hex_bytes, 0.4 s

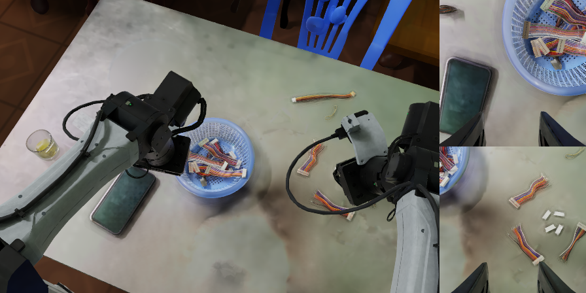R 225 660 253, -19 89 40, 92 2 39, 38. L -106 715 300, 0 98 20, 98 5 -21, 42. Camera 872, 0 91 42, 100 0 0

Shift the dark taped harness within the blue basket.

8008008008008008009CF842A309CB81F76087CAE5
